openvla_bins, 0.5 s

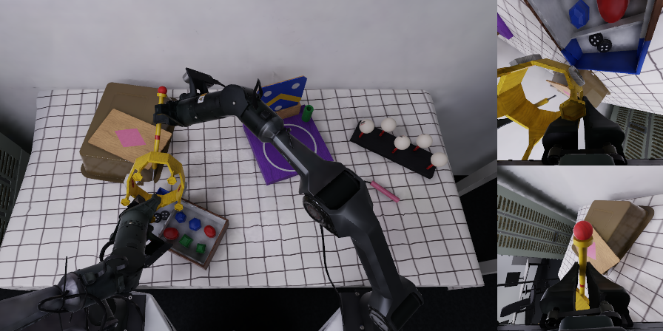R -203 -112 747, -84 8 54, 54 -3 84, 11. L -256 87 749, -19 -43 88, -73 67 17, 5. Camera 850, 1 -41 -91

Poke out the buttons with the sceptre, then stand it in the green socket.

162 119 129 154 154 142 0 129 128 128 128 129 127 0
